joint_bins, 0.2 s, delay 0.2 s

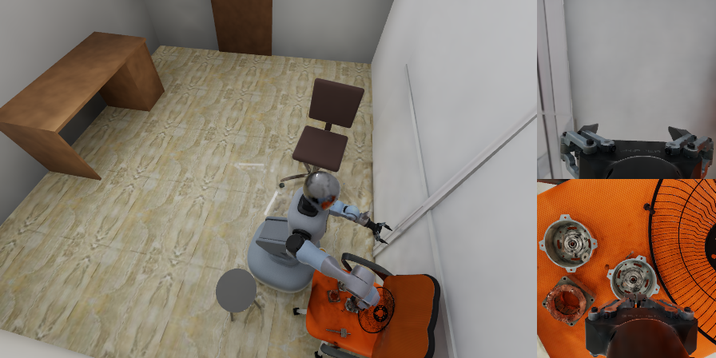R joints -116 -70 37 102 92 -21 -16, 416 -278 62, 0 -5 -100, 93 -38 2, 5. L joints 73 -80 -31 -116 -10 24 5, 544 199 169, 96 -16 -23, -16 -99 1, 103. Camera 20 -667 1760, -21 52 -83, 93 37 0

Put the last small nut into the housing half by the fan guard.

128 128 128 128 128 128 128 1 128 128 128 128 128 128 128 255
